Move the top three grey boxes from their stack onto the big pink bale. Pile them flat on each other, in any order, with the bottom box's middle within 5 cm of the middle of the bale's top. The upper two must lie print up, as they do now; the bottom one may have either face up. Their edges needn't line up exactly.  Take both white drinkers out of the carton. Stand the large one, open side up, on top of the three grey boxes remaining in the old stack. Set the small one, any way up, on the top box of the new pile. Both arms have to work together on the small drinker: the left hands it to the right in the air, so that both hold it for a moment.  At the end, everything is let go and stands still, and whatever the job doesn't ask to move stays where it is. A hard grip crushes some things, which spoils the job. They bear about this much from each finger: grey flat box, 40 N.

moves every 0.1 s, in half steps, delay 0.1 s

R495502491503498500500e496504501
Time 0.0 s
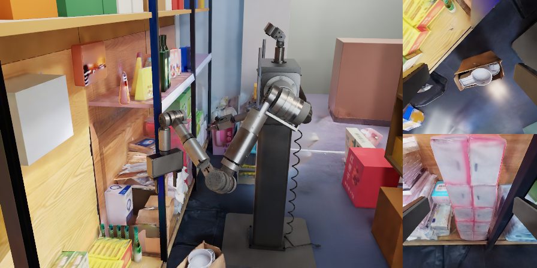C520 R512687787408536515516500599080e664664774 L466686582498600502579500561080e517653539

R479502458510488500500e481514502
R459508422517480496500e461528503
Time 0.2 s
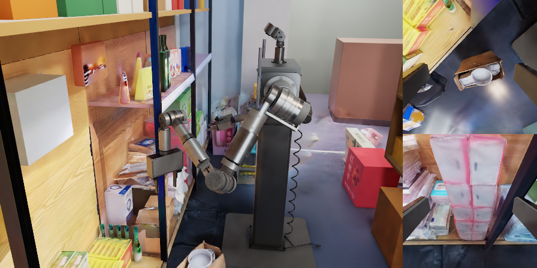C520 R512687786408536514514497599080e663665774 L466686582498600502579500561080e517653539

R445508392527472496500e441540504
R433504368540464498500e424546508
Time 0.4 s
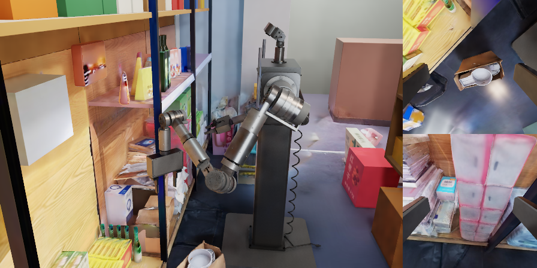C520 R507690777408537510506488599080e658668775 L466686582498600502579500561080e517653539

R428500355548460502500e408550511
R425488349556456506500e395548514
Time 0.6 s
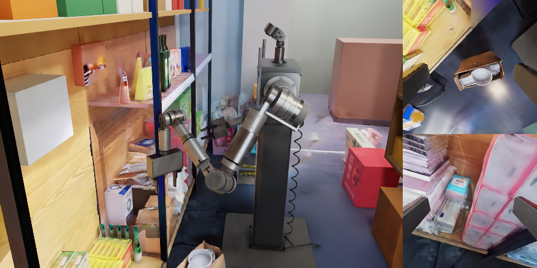C520 R500692763407538504492472596080e650673776 L466686582498600502579500561080e517653539

R428480355563458508500e385544517
R432470367570460513500e379536519
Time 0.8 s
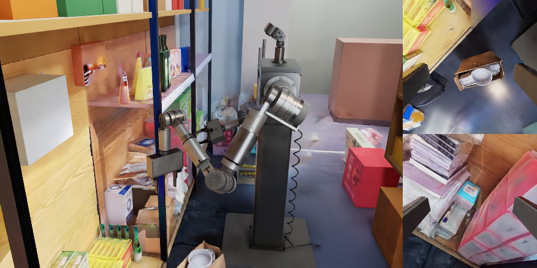C520 R493692748407537498478450584080e639678777 L466686582498600502579500561080e517653539

R438462383574462517500e377528520
R444456401575468522500e380518524
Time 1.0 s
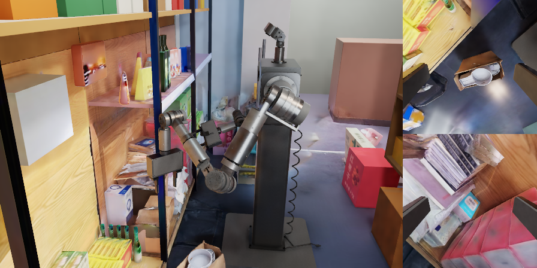C520 R486690736406535494469429563080e627681779 L466686582498600502579500561080e517653539

R451452418570474525500e388508522
R457448435562480525500e398502521
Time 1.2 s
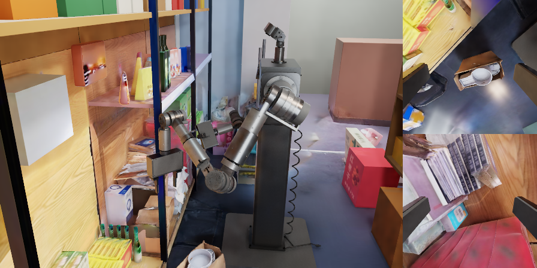C520 R481687727405529493470412537080e615683781 L466686582498600502579500561080e517653539

R466452453553486521500e415498516
R476458465539490520500e436496514
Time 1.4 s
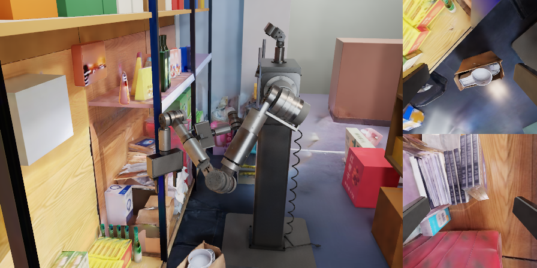C520 R477683722403523494476404514080e605683783 L466686582498600502579500561080e517653539

R487472477520494512500e464496509
R497488487508496504500e485498504
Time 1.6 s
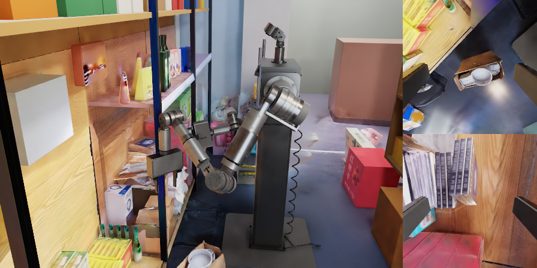C520 R474680719402518494481402502080e599683784 L466686582498600502579500561080e517653539

R502492493
R503494495
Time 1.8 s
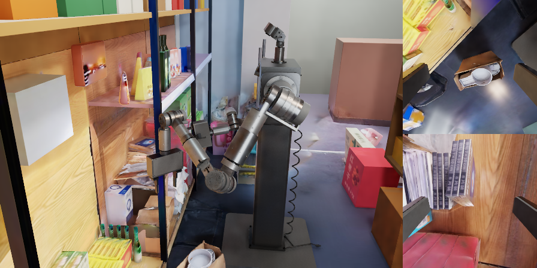C520 R474679719402518494482402500080e598683785 L466686582498600502579500561080e517653539

R503496495
R503496495
R503496495
R502496496
hold
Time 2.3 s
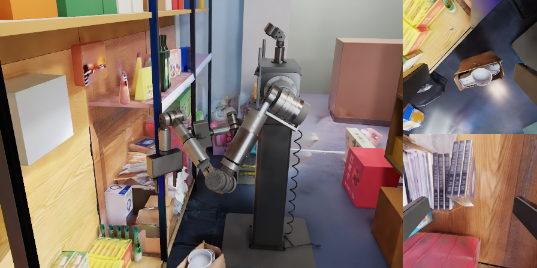C520 R474679718402518494482402499080e598683785 L466686582498600502579500561080e517653539

hold
R483512498499504506488
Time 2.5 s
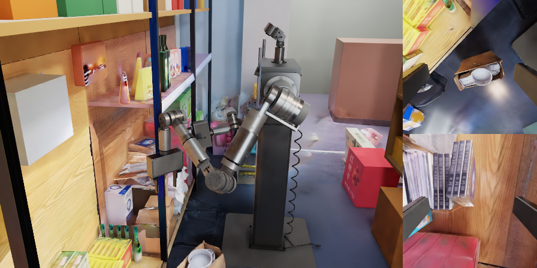C520 R474679718402518494482402499080e598683784 L466686582498600502579500561080e517653539

R466524499499508511488
R441548494500514518500
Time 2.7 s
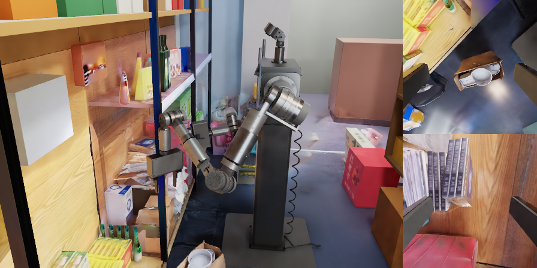C520 R471679718401514496486401499072e598683782 L466686582498600502579500561080e517653539

R420564493500520526500
R420548488501514514500
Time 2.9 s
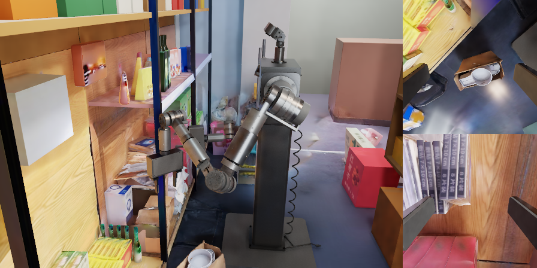C520 R463685720400504503496400500070e596684775 L466686582498600502579500561080e517653539

R420522488501506504500
R441500497
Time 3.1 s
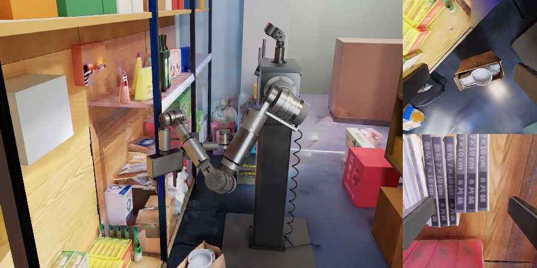C520 R456691718400501506499400500070e592684767 L466686582498600502579500561080e517653539

R463496499
R482498500
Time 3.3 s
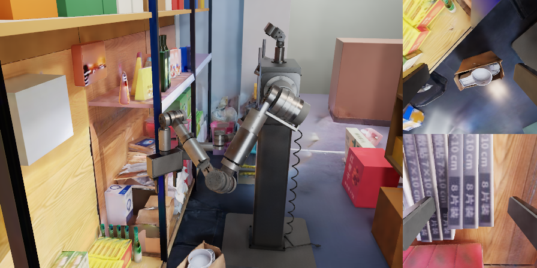C520 R450690718400500507500400500070e587683765 L466686582498600502579500561080e517653539

R496498501
hold
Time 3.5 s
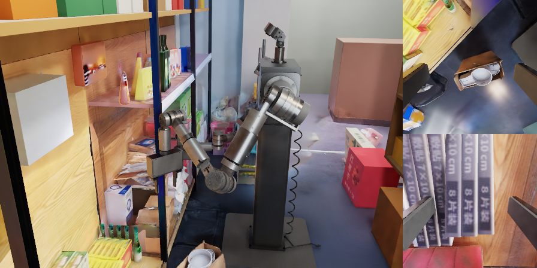C520 R449690718400500507500400500070e586683765 L466686582498600502579500561080e517653539

hold
R497500500500500500494
R496502498500500500494
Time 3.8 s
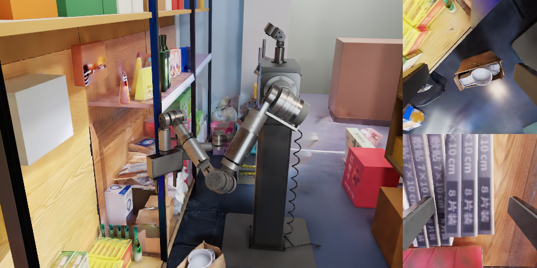C520 R449690718400500507500400500068e586683765 L466686582498600502579500561080e517653539

R497502500500500500489
R500500500500500500489
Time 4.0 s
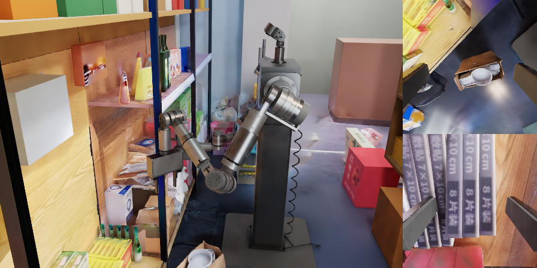C520 R448690718400500507500400500063e585683765 L466686582498600502579500561080e517653539

R500500500500500500489
R500500500500500500489
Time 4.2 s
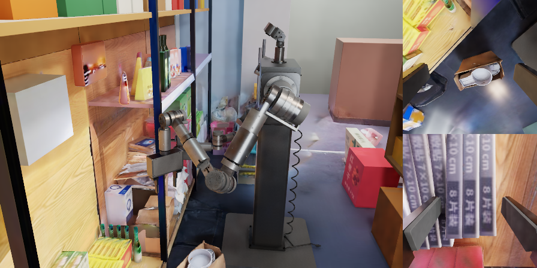C520 R448690718400500507500400500055e585683765 L466686582498600502579500561080e517653539

R500500500500500500489
R500500500500500500489
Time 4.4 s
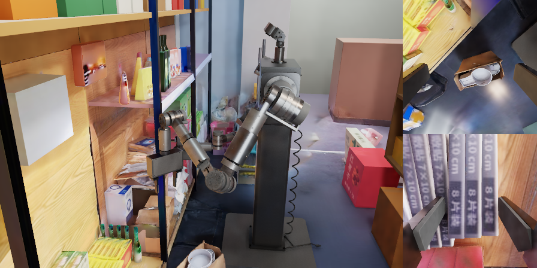C520 R448690718400500507500400500047e585683765 L466686582498600502579500561080e517653539

R500500500500500500489
R500500500500500500489
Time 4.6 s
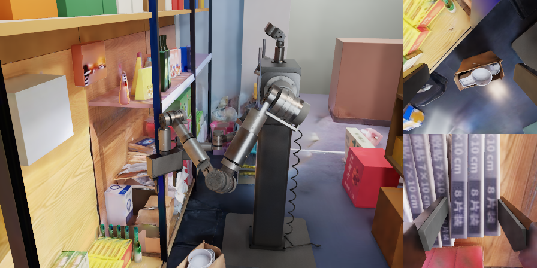C520 R448690718400500507500400500044e585683765 L466686582498600502579500561080e517653539

R500500500500500500489
R500500500500500500494
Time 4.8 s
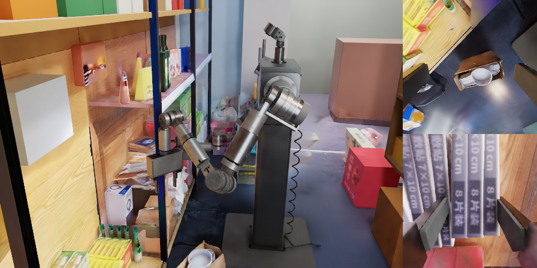C520 R448690718400500507500400500043e585683765 L466686582498600502579500561080e517653539

R503482500500500500494
R507464499500500500494
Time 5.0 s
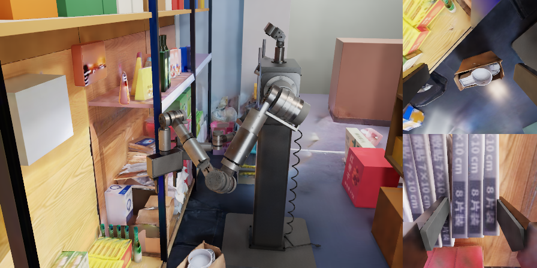C520 R448690718400500507500400500042e585683765 L466686582498600502579500561080e517653539

R517434514498502501504
R525412531498506501500
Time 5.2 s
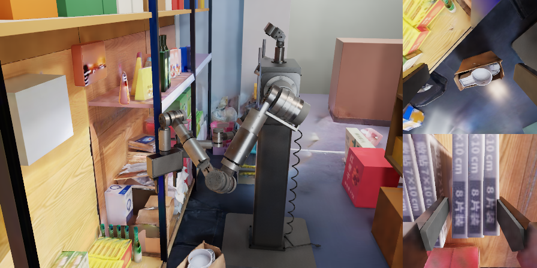C520 R449684717400500507500400500042e586683765 L466686582498600502579500561080e517653539

R531410560500516500500
R535414580500524500500
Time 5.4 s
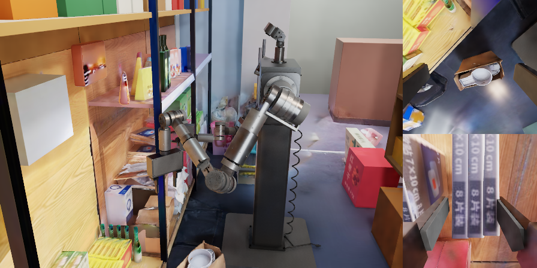C520 R452675722401500511500400500042e588683767 L466686582498600502579500561080e517653539

R526442595498540501500
R512470604498556501500
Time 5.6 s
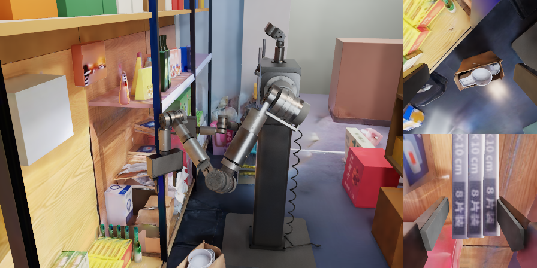C520 R456667733403500524500400499042e589684765 L466686582498600502579500561080e517653539

R506488596497562500500
R503498588497562500500
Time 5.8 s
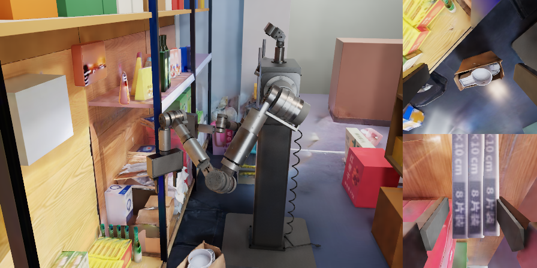C520 R458665745411500545499400499042e588683758 L466686582498600502579500561080e517653539

R497498588498562501500
R497494591498562501500
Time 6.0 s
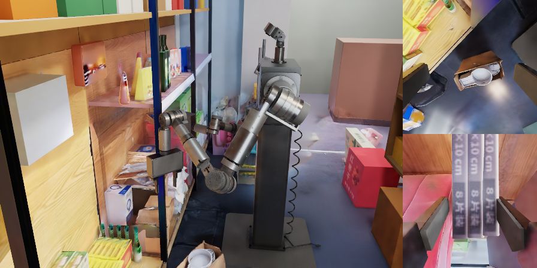C520 R458666756425501566499400500042e581680749 L466686582498600502579500561080e517653539

R497504578500554500500
R494514565500546500500e402450485
